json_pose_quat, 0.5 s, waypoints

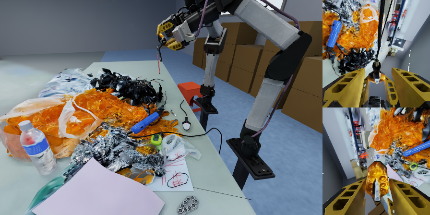R 327 -47 449, 85 13 -51, -51 -5 -86, 46. L 320 17 454, 83 -30 -47, 51 6 86, 56. Camera 421 641 503, -11 -87 -49, -99 13 -1
{"right": {"position": [0.327, -0.047, 0.449], "rotation": [0.379, -0.651, 0.575, -0.318], "gripper": 0.046}, "left": {"position": [0.320, 0.017, 0.454], "rotation": [0.455, 0.640, 0.569, 0.244], "gripper": 0.056}}

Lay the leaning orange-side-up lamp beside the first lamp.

{"right": {"position": [0.327, -0.047, 0.448], "rotation": [0.378, -0.652, 0.575, -0.318], "gripper": 0.036}, "left": {"position": [0.327, 0.010, 0.447], "rotation": [0.452, 0.648, 0.567, 0.235], "gripper": 0.055}}
